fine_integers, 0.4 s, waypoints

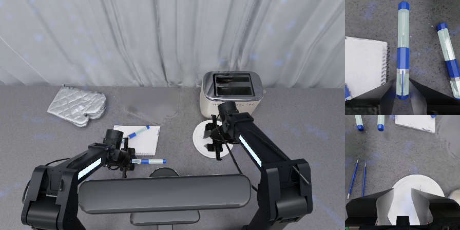R 359 -156 133, 11 37 -92, 99 -4 11, 31. L 318 135 56, 11 -34 -93, -99 4 -13, 18. Camera 70 -19 929, 47 -1 -89, -6 -100 -2
35862,-15624,13262,-20720,-20363,-5178,3145,31765,13507,5633,20159,-21439,4898,1795

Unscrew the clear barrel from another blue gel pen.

35861,-15624,13262,-20727,-20365,-5178,3172,34430,5729,8708,20747,-23954,10347,0
